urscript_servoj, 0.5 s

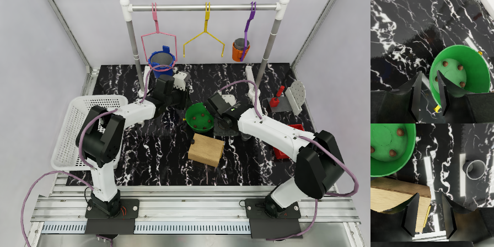R joints 39 92 68 -47 23 37, 282 -134 106, 48 -11 -87, -6 -99 9, 39. L joints -28 113 73 7 17 -9, 444 11 96, 57 -64 -51, -59 -76 29, 24. Camera -119 10 850, 51 2 -86, 0 -100 -2
servoj([0.6745, 1.6005, 1.1828, -0.8222, 0.3988, 0.6446]) # right
rq_move(138) # right
servoj([-0.4904, 1.9660, 1.2794, 0.1209, 0.2978, -0.1587]) # left
rq_move(182) # left

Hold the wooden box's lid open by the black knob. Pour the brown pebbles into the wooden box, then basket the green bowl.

servoj([0.9198, 1.7013, 1.3237, -0.9188, 0.6376, 1.0538]) # right
rq_move(135) # right
rq_move(183) # left
